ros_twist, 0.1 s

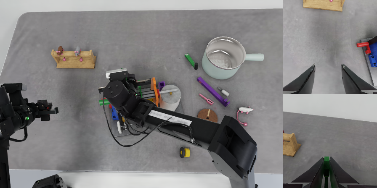R 396 96 175, 91 18 -37, 19 -98 1, 7. L 251 332 214, 59 -9 -80, 2 -99 12, 33. Camera -1 2 866, 41 4 -91, 2 -100 -3

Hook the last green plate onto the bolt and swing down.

right_twist: {linear: {x: -0.027, y: -0.006, z: 0.006}, angular: {x: 0.03, y: -0.19, z: -0.01}}
right_gripper: {position: 0.000}
left_twist: {linear: {x: 0.000, y: 0.000, z: 0.000}, angular: {x: 0.00, y: 0.00, z: 0.00}}
left_gripper: {position: 0.034}
